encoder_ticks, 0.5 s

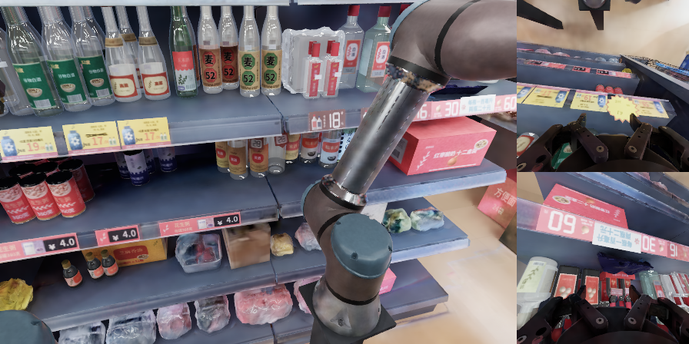R joints -8 -69 60 -48 -32 -127, 281 -894 742, 88 17 -44, -19 98 0, 87. L joints 72 -127 111 -101 -81 -15, 367 361 724, 50 0 -87, 0 100 0, 88. Camera -311 30 929, 79 -29 -54, -34 -94 0
1958,1267,2730,1498,1682,608,87,2865,601,3309,894,1124,1873,88

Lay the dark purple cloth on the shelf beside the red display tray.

1956,1268,2729,1503,1683,604,88,2865,601,3309,894,1124,1873,88
